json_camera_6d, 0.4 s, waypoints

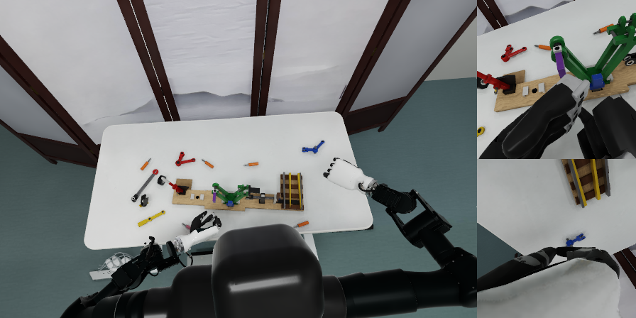R 334 60 1012, 0 13 99, -89 -46 6, 0, tips -17 148 181, -14 172 188, -25 143 149, -46 148 144, -68 151 138. L -107 200 1042, 0 -46 89, 96 25 13, 18, tips 45 121 189, 45 180 195, 49 130 149, 69 135 140, 89 138 130. Camera 1143, 0 -47 -88
{"right": {"position": [0.334, 0.060, 1.012], "rotation": [-0.461, 0.880, -0.117, -0.887, -0.458, 0.056], "gripper": 0.000, "thumb": [-0.017, 0.148, 0.181], "index": [-0.014, 0.172, 0.188], "middle": [-0.025, 0.143, 0.149], "ring": [-0.046, 0.148, 0.144], "little": [-0.068, 0.151, 0.138]}, "left": {"position": [-0.107, 0.200, 1.042], "rotation": [0.278, -0.851, -0.446, 0.961, 0.246, 0.129], "gripper": 0.018, "thumb": [0.045, 0.121, 0.189], "index": [0.045, 0.180, 0.195], "middle": [0.049, 0.130, 0.149], "ring": [0.069, 0.135, 0.140], "little": [0.089, 0.138, 0.130]}}

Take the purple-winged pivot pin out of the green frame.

{"right": {"position": [0.334, 0.060, 1.012], "rotation": [-0.462, 0.879, -0.118, -0.887, -0.459, 0.056], "gripper": 0.000, "thumb": [-0.017, 0.147, 0.182], "index": [-0.014, 0.171, 0.188], "middle": [-0.025, 0.143, 0.149], "ring": [-0.046, 0.148, 0.144], "little": [-0.068, 0.151, 0.138]}, "left": {"position": [-0.093, 0.182, 1.053], "rotation": [0.035, -0.954, -0.298, 0.998, 0.046, -0.031], "gripper": 0.015, "thumb": [0.045, 0.122, 0.189], "index": [0.045, 0.181, 0.194], "middle": [0.049, 0.130, 0.149], "ring": [0.069, 0.135, 0.140], "little": [0.089, 0.138, 0.130]}}
